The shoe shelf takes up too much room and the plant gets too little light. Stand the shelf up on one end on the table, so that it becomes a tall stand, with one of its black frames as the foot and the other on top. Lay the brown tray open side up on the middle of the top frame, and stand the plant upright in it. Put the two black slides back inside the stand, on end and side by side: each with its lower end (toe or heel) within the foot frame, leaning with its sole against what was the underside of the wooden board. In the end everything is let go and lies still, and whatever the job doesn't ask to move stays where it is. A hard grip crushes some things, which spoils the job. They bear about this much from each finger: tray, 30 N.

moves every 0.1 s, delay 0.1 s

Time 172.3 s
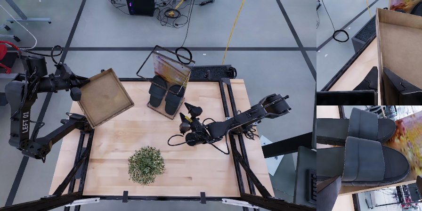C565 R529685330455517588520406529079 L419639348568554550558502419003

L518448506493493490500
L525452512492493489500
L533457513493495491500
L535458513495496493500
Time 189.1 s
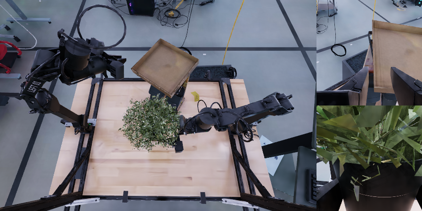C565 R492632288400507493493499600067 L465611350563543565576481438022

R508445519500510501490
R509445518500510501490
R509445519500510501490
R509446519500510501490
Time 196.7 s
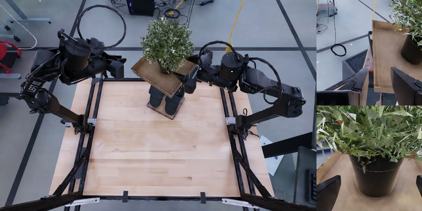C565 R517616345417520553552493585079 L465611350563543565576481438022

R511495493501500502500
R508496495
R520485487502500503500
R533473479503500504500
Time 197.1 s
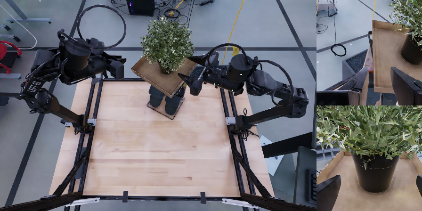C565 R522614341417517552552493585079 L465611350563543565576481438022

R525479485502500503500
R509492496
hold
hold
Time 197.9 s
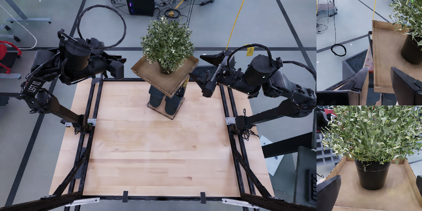C565 R529607338416513553553493585079 L465611350563543565576481438022

hold
hold
hold
hold
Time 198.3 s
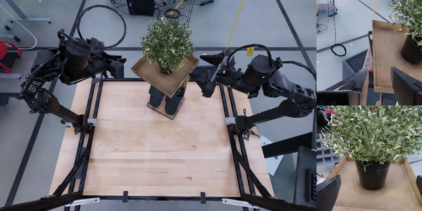C565 R529608338416513553553493585079 L465611350563543565576481438022

hold
hold
hold
hold
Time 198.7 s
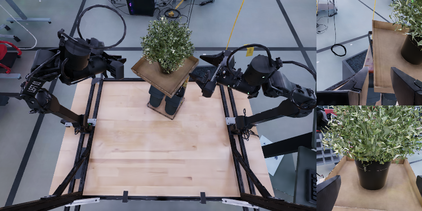C565 R529608338416513553553493585079 L465611350563543565576481438022

done
